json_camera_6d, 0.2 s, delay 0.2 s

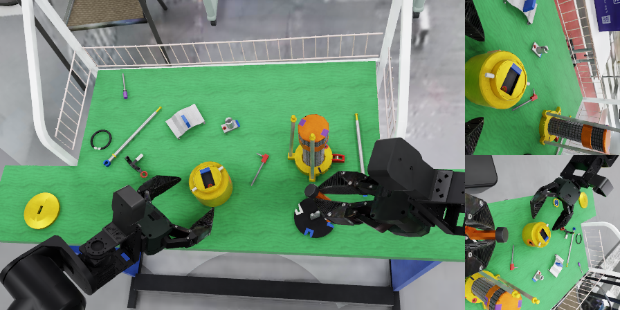R 139 64 696, -59 3 80, 37 -88 30, 13. L -57 69 894, 66 -43 61, 73 57 -38, 94. Camera 874, -16 -39 -91
{"right": {"position": [0.139, 0.064, 0.696], "rotation": [-0.714, -0.480, -0.510, 0.373, -0.877, 0.304], "gripper": 0.013}, "left": {"position": [-0.057, 0.069, 0.894], "rotation": [0.186, -0.695, -0.694, 0.727, 0.573, -0.378], "gripper": 0.094}}

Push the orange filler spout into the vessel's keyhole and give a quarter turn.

{"right": {"position": [0.139, 0.065, 0.696], "rotation": [-0.713, -0.481, -0.509, 0.373, -0.876, 0.305], "gripper": 0.000}, "left": {"position": [-0.045, 0.061, 0.904], "rotation": [0.191, -0.696, -0.692, 0.733, 0.570, -0.371], "gripper": 0.094}}
